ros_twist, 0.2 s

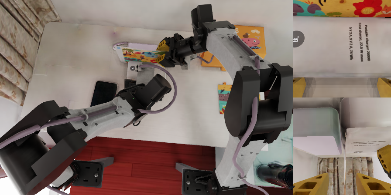R 420 -28 80, 0 77 -64, -100 2 2, 30. L 333 17 23, 66 0 -75, 0 -100 0, 84. Camera 97 -7 698, 26 2 -97, 8 -100 0

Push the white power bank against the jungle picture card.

right_twist: {linear: {x: -0.004, y: 0.002, z: 0.002}, angular: {x: 0.00, y: 0.00, z: 0.00}}
right_gripper: {position: 0.031}
left_twist: {linear: {x: 0.009, y: 0.001, z: 0.000}, angular: {x: 0.00, y: 0.00, z: 0.00}}
left_gripper: {position: 0.083}
